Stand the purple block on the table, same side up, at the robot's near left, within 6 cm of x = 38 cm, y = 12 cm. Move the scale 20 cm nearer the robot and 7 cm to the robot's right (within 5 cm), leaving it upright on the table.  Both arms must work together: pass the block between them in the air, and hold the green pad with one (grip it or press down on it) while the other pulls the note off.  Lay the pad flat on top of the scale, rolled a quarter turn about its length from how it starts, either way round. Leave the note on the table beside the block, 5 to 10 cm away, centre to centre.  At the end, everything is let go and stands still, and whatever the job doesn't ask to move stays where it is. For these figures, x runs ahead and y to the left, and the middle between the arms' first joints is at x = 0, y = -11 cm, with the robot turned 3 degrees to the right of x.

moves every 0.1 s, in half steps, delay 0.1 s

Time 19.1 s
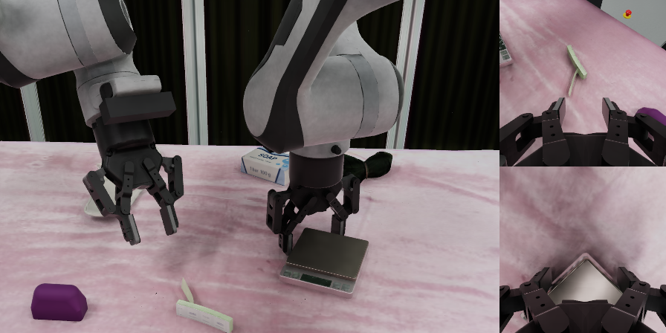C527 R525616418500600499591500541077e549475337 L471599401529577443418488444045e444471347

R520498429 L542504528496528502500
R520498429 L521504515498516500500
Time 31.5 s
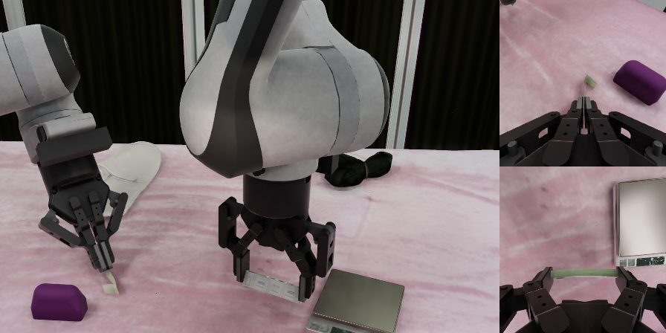C527 R510605383497600493589499455073e543458314 L452612402538577448419500441002e435476353

R532496502465498520490
R538494506465500520490
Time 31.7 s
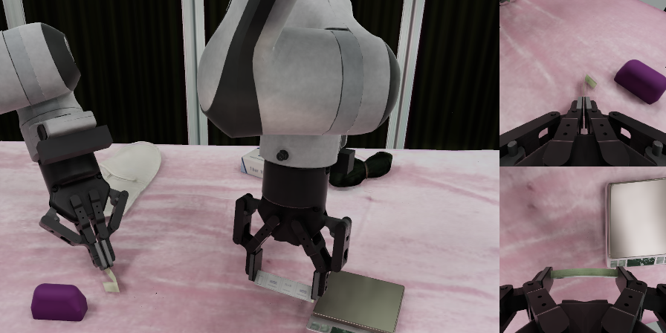C527 R514605383489597477589499455073e547460318 L452611403538577449419500441002e435476353

R540492508465500520490
R536492506463500518490
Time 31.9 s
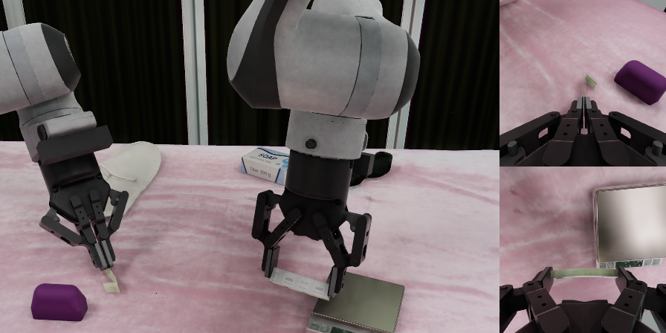C527 R519604383483592465589500455073e551463323 L452612403538577448419500441002e435476353

R536492508463500518490
R538494508465498520490
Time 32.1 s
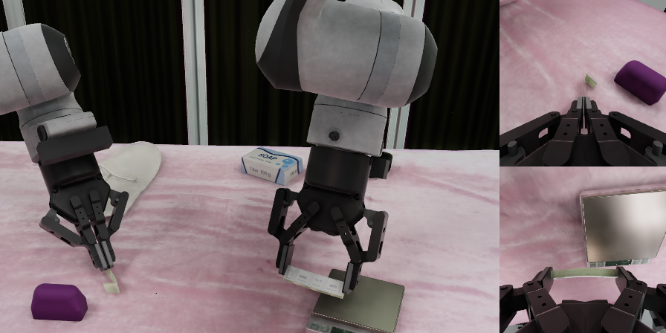C527 R523604383477585453589499455073e554467328 L452612403538577448419500441002e435476353

R536494508467500520490
R522494507479500511490
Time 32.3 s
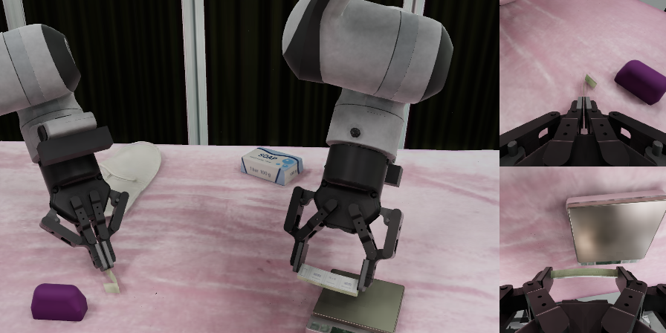C527 R528604384471577443589500455073e557471333 L452612403538577449419500441002e435476353

R516492507482498509490
R514490501482498509490
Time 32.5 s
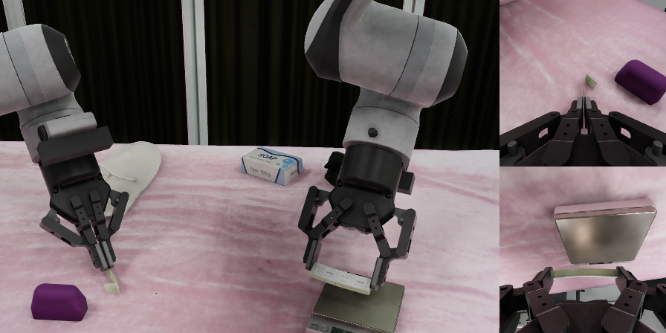C527 R529603385470573439589500455073e559475337 L452612403538577449419500441002e435476353

R522492503481500511490
R522498507486500509490
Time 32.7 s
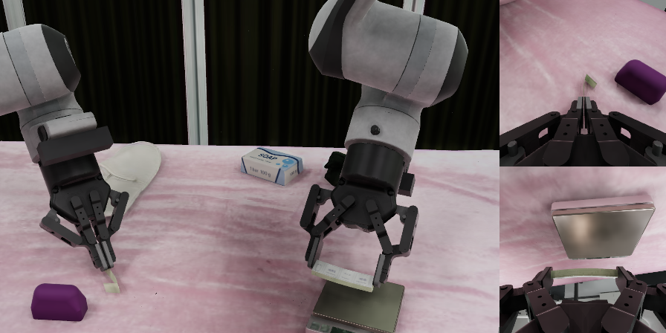C527 R531603385468569435589499455073e560477338 L452612403538577449419500441002e435476353

R510494503488498507490
R506492504488498505490
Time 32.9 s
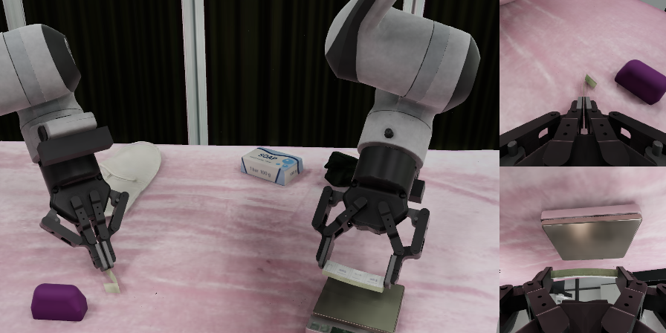C527 R533603385466565432589500455073e562480341 L452612403538577449419500441002e435476353

R512494503488500507490
R518498503488500507490
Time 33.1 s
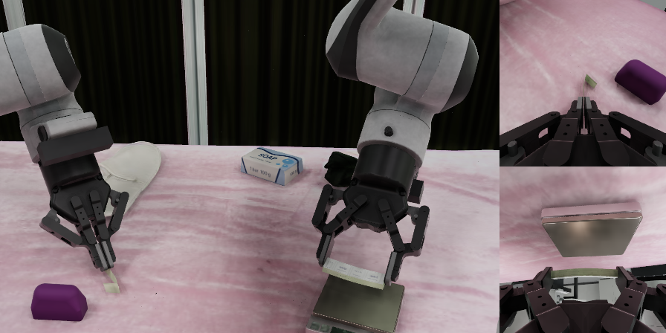C527 R534602385465560429589499455073e563483343 L452612403538577449419500441002e435476353

R514496501488500507490
R504494502494498504490
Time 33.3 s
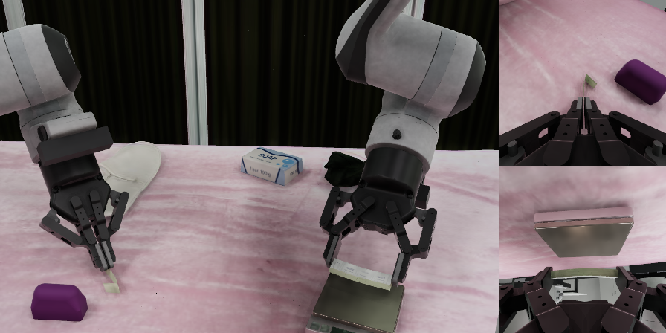C527 R536602385463557427589500455073e564485344 L452612403538577449419500441002e435476353

R500496502
R498494500
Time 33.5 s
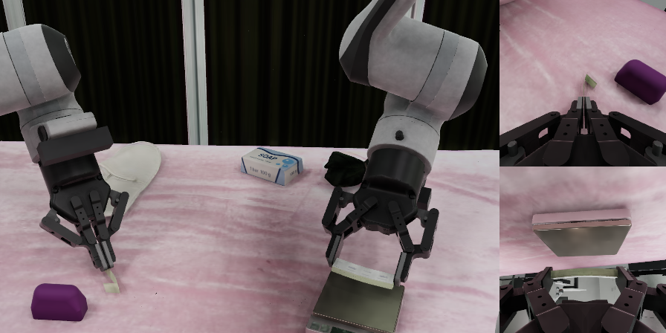C527 R536602386463556426589500455073e565487345 L452612403538577449419500441002e435476353

R498496498
hold
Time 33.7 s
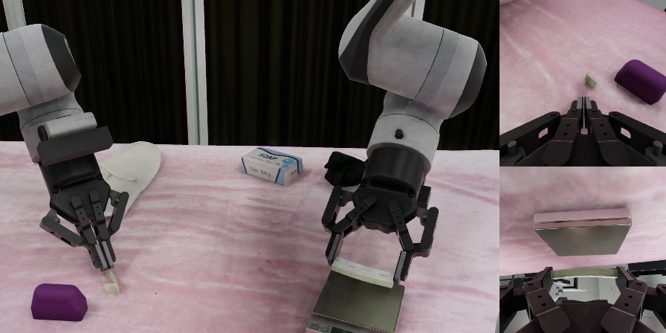C527 R536602386463556426589500455073e565486345 L452612403538577448419500441002e435476353

hold
hold
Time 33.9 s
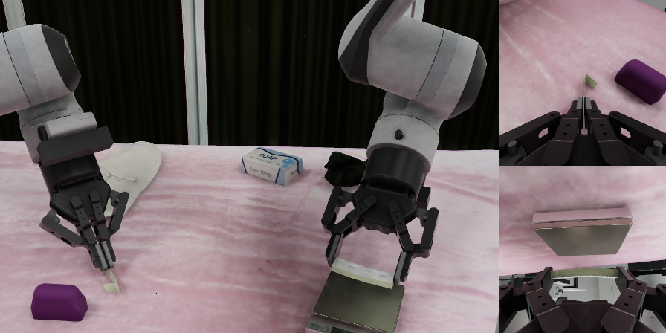C527 R536602386463556426590500456073e565486345 L452612403538577448419500441002e435476353

hold
hold
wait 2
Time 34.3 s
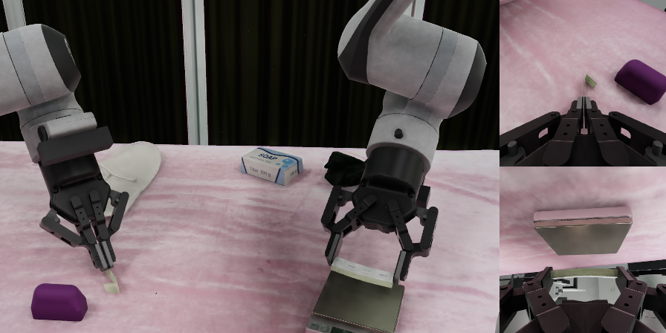C527 R536602385463556426590500456073e565486345 L452612403538577448419500441002e435476353

hold
R500508500
R500518500
R500528502
R502530502
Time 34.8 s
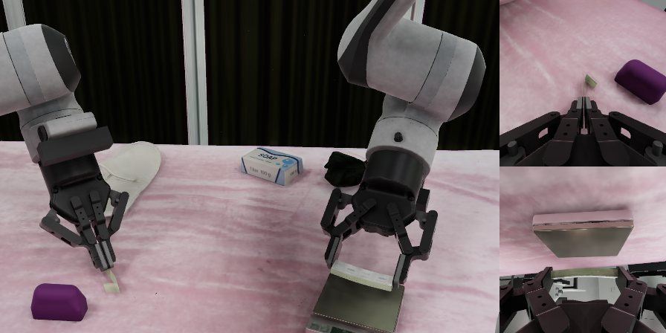C527 R536604385463556426590500455073e565487345 L452612403538577448419500441002e435476353

R502526504
R502524502
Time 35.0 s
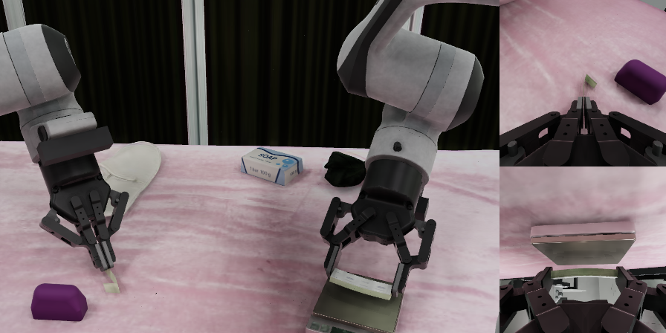C527 R536607385463556426589500455073e565489346 L452612403538577448419500441002e435476353

R500516502500500498514 L500500500500500500523
R502506502500500498512 L500500500500500500523
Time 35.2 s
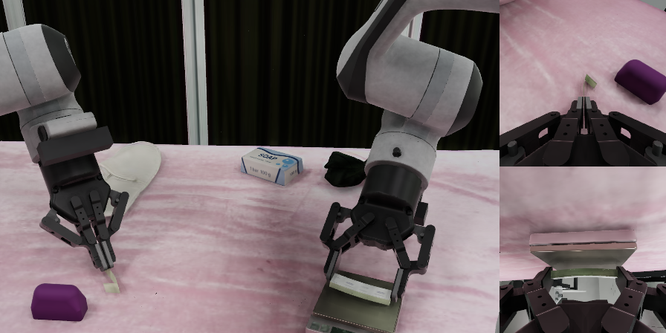C527 R536609385463556426589500455073e565490347 L452612403538577448419500441004e435476353

R502500502500500500512 L500500500500500500520
R502500500500500500507 L500500500500500500511
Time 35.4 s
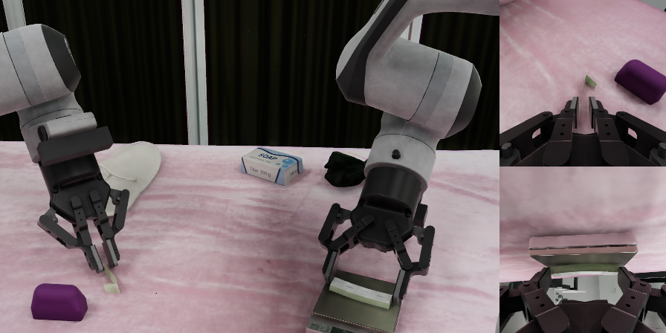C527 R536609385463556426589500455081e565490347 L452612403538577448419500441019e435476353

hold
hold
